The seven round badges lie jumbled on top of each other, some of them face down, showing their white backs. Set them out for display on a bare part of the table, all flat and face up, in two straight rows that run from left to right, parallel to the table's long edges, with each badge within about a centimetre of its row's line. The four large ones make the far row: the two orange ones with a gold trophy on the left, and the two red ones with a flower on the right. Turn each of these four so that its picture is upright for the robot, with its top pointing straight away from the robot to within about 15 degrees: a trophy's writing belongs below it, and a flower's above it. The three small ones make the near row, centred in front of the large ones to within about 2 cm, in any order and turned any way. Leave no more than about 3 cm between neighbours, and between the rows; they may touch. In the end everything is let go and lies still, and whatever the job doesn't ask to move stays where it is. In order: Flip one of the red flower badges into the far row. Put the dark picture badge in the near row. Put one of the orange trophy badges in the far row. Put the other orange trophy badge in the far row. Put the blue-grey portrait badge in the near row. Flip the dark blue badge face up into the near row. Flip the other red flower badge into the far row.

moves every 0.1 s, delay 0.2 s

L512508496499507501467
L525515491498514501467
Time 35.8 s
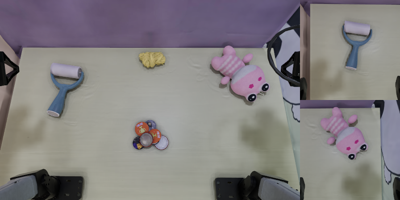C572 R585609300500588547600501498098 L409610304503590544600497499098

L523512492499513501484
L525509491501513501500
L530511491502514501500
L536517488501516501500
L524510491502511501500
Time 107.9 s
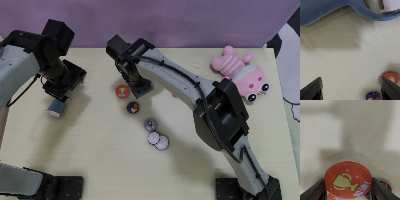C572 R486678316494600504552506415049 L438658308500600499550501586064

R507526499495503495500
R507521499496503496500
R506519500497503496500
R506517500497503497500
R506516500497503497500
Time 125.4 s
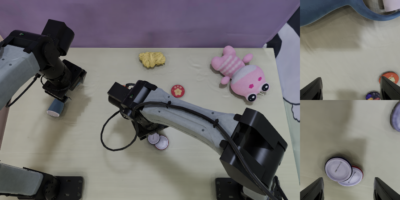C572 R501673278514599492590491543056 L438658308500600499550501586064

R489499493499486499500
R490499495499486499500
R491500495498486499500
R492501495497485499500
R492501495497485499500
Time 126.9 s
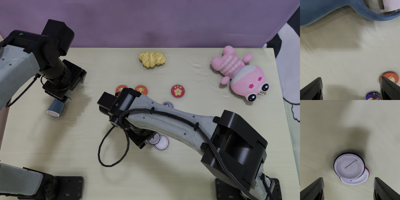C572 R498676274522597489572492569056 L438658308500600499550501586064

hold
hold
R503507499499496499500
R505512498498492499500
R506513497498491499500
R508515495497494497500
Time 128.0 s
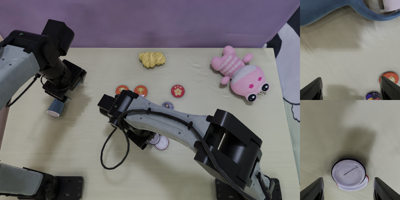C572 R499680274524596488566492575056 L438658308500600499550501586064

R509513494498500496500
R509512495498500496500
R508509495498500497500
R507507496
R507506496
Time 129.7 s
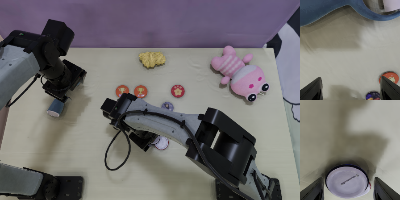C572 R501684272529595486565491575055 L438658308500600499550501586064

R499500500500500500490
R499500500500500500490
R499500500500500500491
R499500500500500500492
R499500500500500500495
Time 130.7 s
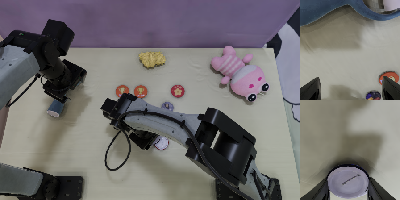C572 R501684272529595486565491576043 L438658307502600498552500586070

R491465505505498518500 L526493485501513479500
R493467504504495524500 L529493484502513478500
R500469501501493525500 L532492482503513478500
R504472499499492524500 L533490482503513478500
R506473501498492524500 L534489481503513478500
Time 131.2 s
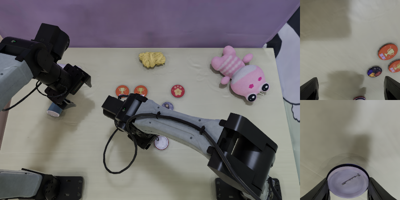C572 R498678273513599493563497578043 L445656303522598498562488578073

R506472500499491525500 L535489480504514478500
R506471500500490525500 L537489479504514478500
R507470499500490526500 L537488478505514478500
R507470499501490526500 L537488478505513478500
R507470499501490526500 L536488477505513478500
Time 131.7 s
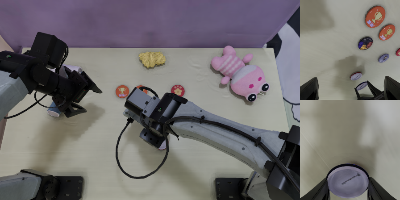C572 R500671274484598494553514584043 L456652297544590499567468567073

R506471498502489526500 L535488477505513478500
R505472498503489527500 L534488476505512478500
R505472497504490527500 L533488477505512478500
R505472496504490527500 L532487476505512478500
R505472495505490527500 L531488477504511478500
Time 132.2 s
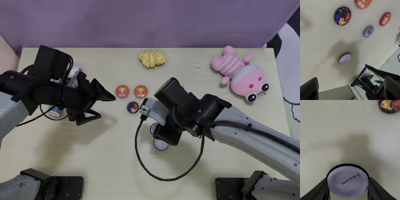C572 R503663275454589496538524589043 L467649290565576501565444552073

R504473495505490527500 L530489476504510478500
R504473494506491527500 L528490477503509479500
R504473494506491527500 L526491476502509480500
R504473494507492527500 L524492477502509481500
R503474494507492526500 L523493477502509481500
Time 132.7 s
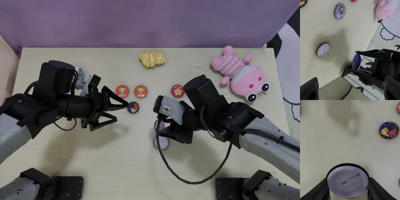C572 R505656277429570499523524594043 L479645286583556503552422534073

R503475492507492526500 L521494478502508481500
R503475492507493526500 L519496479501508482500
R503477491507494525500 L517499480500507484500
R502479490505494523500 L516501481500507485500
R503485490500495516500 L511506484496506491500
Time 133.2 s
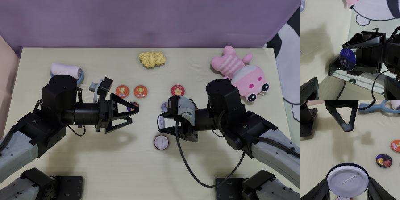C572 R505649278410543503510513599043 L488640282595531503531406515073

R504488490498496514500 L509510486494505493500
R503489493499498514500 L509507488497505492500
R503492494498498513500 L509507488499505492500
R504499495494499508500 L506511489496504496500
R503500496495499508500 L506511490497504496500
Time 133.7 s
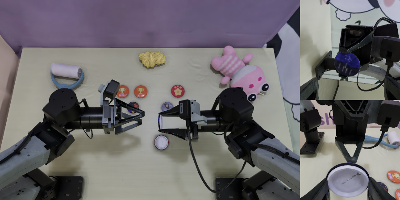C572 R504642277402518503503500600043 L493638280599513502513401505073

R502497497498500511500 L507508492500503494500
R501498497498500512500 L508509493501503492500
R502504497493500506500 L505511494497502496500
R503507498490500501500 L503513495494502501500
R503502499493500500500 L501508496495501501500
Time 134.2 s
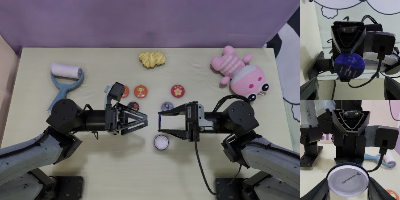C572 R503639277400501503503493600043 L496637278600501499501400498073

R503499499496500500500 L501506496497501501500
R503499499 L501506496497501501500
R503499499 L500506496
R502499498 L500506497
R502498498 L500504498
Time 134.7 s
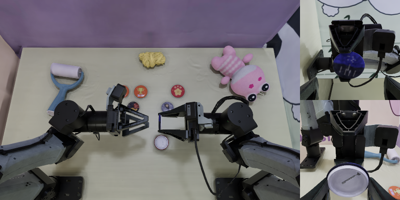C572 R503640277400501503503500600043 L496639277600501498501400501073

R501498498
R501498499
hold
hold
hold
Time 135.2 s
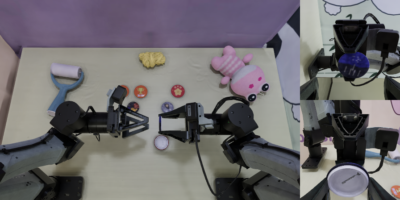C572 R503640276400501502502501600043 L496640277600502498502400503073

L508499499
L514498498
L513496500
L513493505
L513491507502498499500
L514491507
L513491507
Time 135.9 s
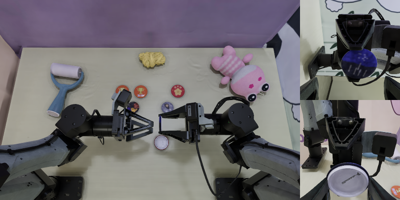C572 R504640276400501502502501600043 L500641274600503496503400504073

L513491507
L513492507
L513492507
L510492507
L507491507
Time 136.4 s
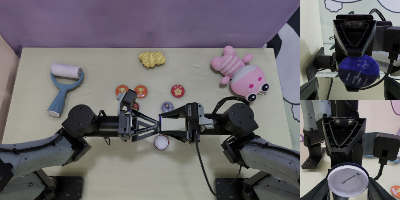C572 R504640276400501502502501600043 L504641274600503496503400504073

L506491507
L505492507
L505492506
L505492506
L504493505
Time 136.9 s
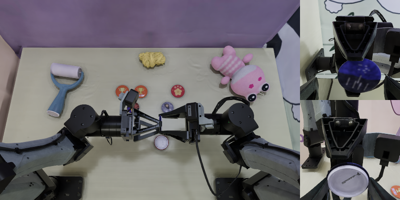C572 R504640276400501502502501600043 L505641274600503497503400504073

L502496503
hold
hold
hold
L500500500501500500495
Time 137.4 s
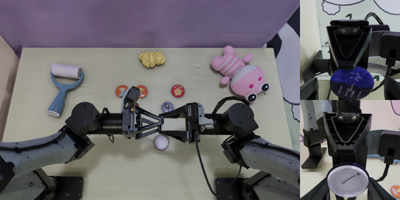C572 R504640276400501502502501600043 L506639275600502497502400503073

L500500500501500500495
L500500500500500500490
L500500500500500500490
L500500500500500500490
L500500500500500500490
L500500500500500500490
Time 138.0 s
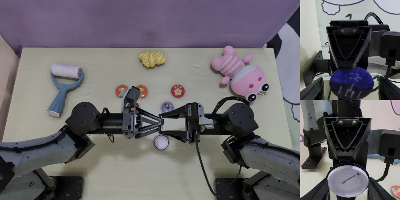C572 R504640276400501502502501600043 L506639276600502497502400502059

L500500500500500500490
L500500500500500500490
L500500500500500500490
L499500500500500500491
L499500500500500500495
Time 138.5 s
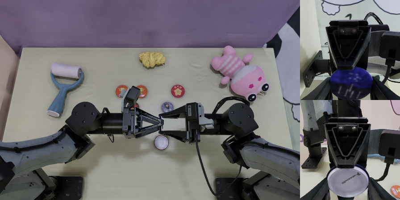C572 R504640276400501502502501600043 L506639276600502497502400502043

L500500500500500500495
R500499500500500500525 L500500500500500500495
R500500500500500500525 L500500500500500500505
R500499500500500500514
hold
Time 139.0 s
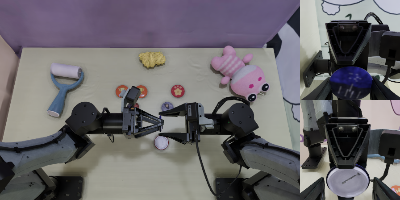C572 R504640276400501502502501600060 L506639276600502497502400502043

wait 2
R507501501 L495500500
R514500500 L490500500
R517502499496499494500 L486505502500500508500
R515503496491498488500 L483509504501500516500
R515494497495498486500 L486506508506501518500
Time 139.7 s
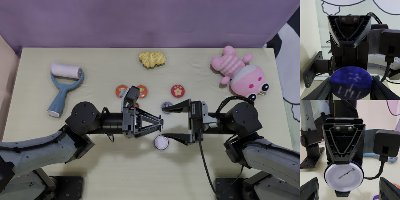C572 R507641277400503505505505600067 L505641276600505498505400504043

R513483504503497488500 L492499514512503516500
R514481508506498488500 L496504519513503516500
R515485510506498488500 L497511523513503517500
R517489513506499487500 L499515526512502519500
R519492516506500485500 L499522529511501521500
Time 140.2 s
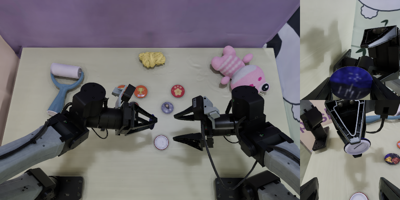C572 R515646274405530501511533594067 L500650279593537496538408510043

R521498518504501484500 L499524529511500522500
R522502520503502482500 L499524529510500522500
R522504520501503481500 L499524527509500523500
R523505520500504481500 L499524527508500524500
R524506519498505480500 L500523524507500524500
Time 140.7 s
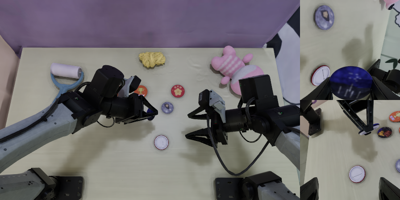C572 R525647276414551499522539589067 L499659288576565498565424504043

R525508518497506479500 L501523522507500524500
R525508518496507479500 L500523520506500525500
R525508518495508479500 L499523519506500526500
R525508517495510478500 L498522519505500526500
R525508517494511478500 L497521518505499525500
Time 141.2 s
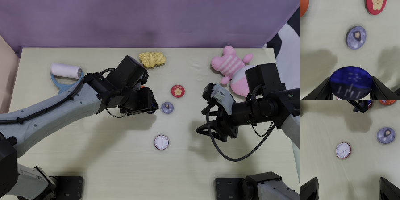C572 R534650280430571499539539584067 L499669295549587499587451501043

R525508516494513478500 L497520517505499525500
R524508516494513478500 L496519515505499526500
R523507515494514478500 L496519513505499522500
R522506514495514477500 L496520513505499518500
R522506513496515477500 L494521508503498513500
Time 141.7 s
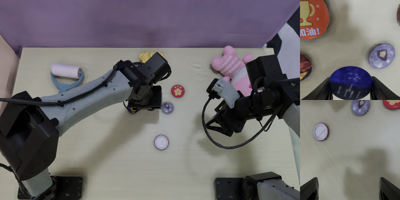C572 R544654283452588500559533573067 L499676300517598500598483497043

R519505512497514478500 L494521504501498509500
R514503511498511483500 L495515501500497506500
R512502511499510485500 L497512499499498504500
R510501511499510486500 L498510499499498503500
R509500510499509486500 L498511498499498503500
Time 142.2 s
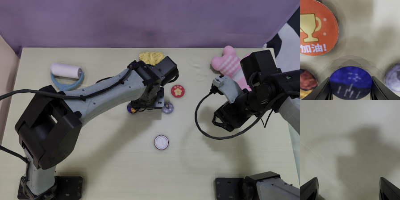C572 R551657285475597500577520560067 L497683302504600502600496496043

R506499509500507489500 L498509499499498503500
R506499510501507489500 L498507499499498503500
R507499510501507488500 L499505499
R507499510501508487500 L499505499
R506499509501507489500 L499505499
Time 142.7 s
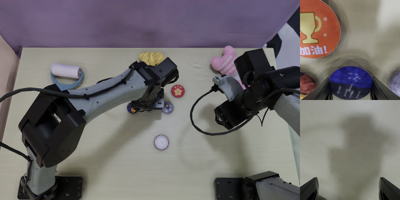C572 R555658286489599499585510552067 L497685302502600501600498497043

R503498509501505492500 L499505499
R501497509501503495500 L499504499
R498497508502501497500 L500502499
R497496508
R497496507
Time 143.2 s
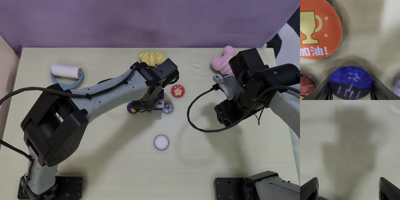C572 R558659286498600499589502546067 L496686301501600501600499498043

R497497507
R497498506
R498499503
R499499502
hold
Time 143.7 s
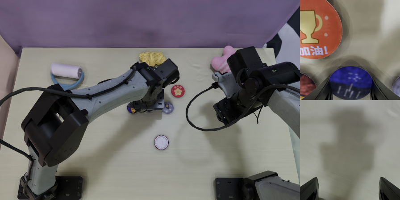C572 R557658287499600500589501546067 L496686301501600501600499498043

hold
hold
hold
L500500500500500500514
L500500500500500500514
L500500500500500500509
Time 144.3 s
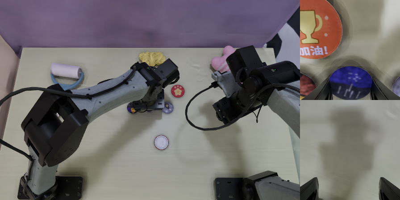C572 R557658288500600500589500546067 L496686301501600501600500498045

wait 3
L501494501501500498500
L503487503503500497500
L504480504504500495500
L505473505505500494500
L510465496505504494509
L514459488505507494509
L519461476504509495505
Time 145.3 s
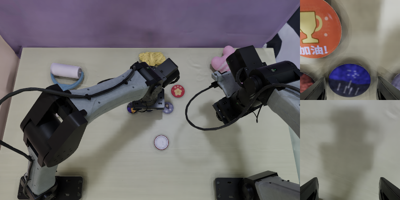C572 R557658288500600500589500546067 L497684302501600502600499498058

L522466470504510495500
L517473474504508496500
L515478472503507496500
L512482469503507497500
L507486475502505497500
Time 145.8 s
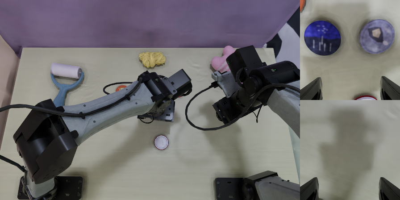C572 R557658288500600500589500546067 L504676290504600503599497486064

L504491473501505498500
L501495474501505499500
L500496477501504499500
L502496479501505498500
L501496484501504497500
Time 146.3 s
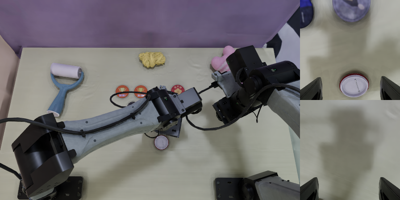C572 R557658288500600500589500546067 L508675279504600504597497476064

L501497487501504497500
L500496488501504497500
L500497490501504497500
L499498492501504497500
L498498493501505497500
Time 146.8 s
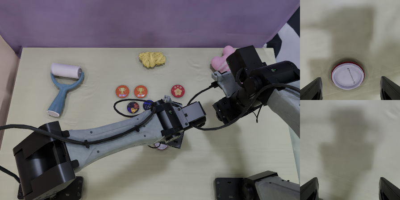C572 R557658288500600500589500546067 L509677273504600503595497470064

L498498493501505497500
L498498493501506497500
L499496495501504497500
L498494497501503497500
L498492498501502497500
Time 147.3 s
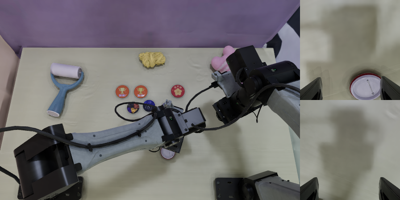C572 R557658288500600500589500546067 L509679271504600503594497466064

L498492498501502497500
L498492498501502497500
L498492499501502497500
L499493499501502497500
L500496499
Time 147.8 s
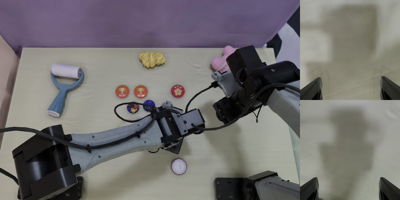C572 R557658288500600500589500546067 L509679270505600503594497465064

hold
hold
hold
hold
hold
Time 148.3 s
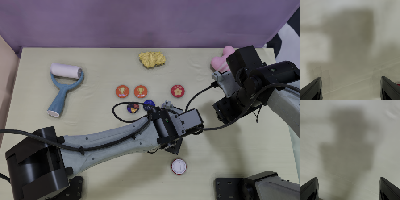C572 R557658288500600500589500546067 L508677270507600504593495464064

L507493493
L514485486
L523480478499499498500
L530479475500498497500
L522487484499496498500
L519495484499496499500
L517501485499495501500
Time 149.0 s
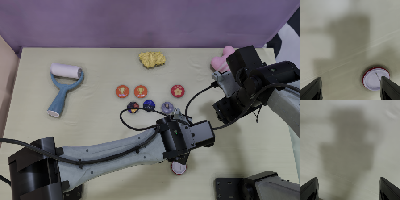C572 R557658288500600500589500546067 L515671262509599504591493460064

L515503485499496501500
L514506485499496501500
L512507489499496502500
L512508491499496502500
L510508493499496502500
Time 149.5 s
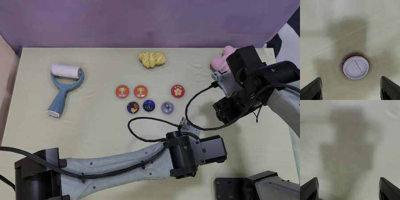C572 R557658288500600500589500546067 L520669255511599504592491461064

L508510494499497502500
L507510496499497501500
L507512496499497501500
L506513496499497501500
L506514496499497502500
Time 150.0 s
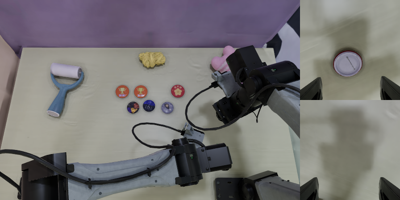C572 R557658288500600500589500546067 L522670251511599503592491462064

L503514497499498503500
L502514499499498503500
L502511500499498503500
L502511501499498502500
L502511501499498502500
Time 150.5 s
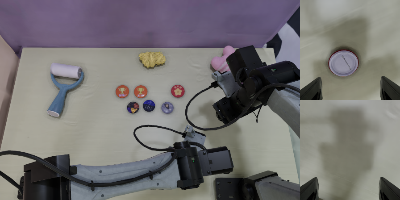C572 R557658288500600500589500546067 L523671250512599503592490462064

L502511500499498502500
L501509500499498502500
L502504500
L503499501
L503497501
L503498501
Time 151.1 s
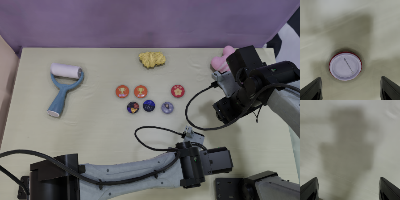C572 R557658288500600500589500546067 L522675250509600503593493463064

L502498500
hold
hold
hold
hold
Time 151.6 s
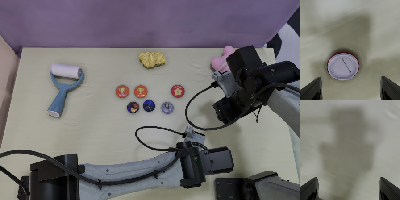C572 R557658288500600500589500546067 L523674250510599503593492464064

L499508499500500502500
L499515497500500505500
L498519496499500506500
L496519495499500506500
L496511496500500504500
L496508496
L496508496500501503500
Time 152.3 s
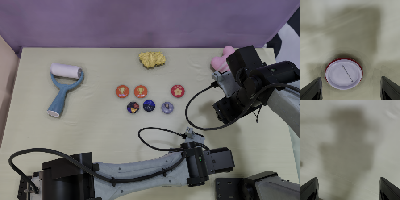C572 R557658288500600500589500546067 L523680250505600502593496464064

L495510496500501504500
L495511497500501504500
L495510497500501504500
L495509497500501503500
L495509497500501503500
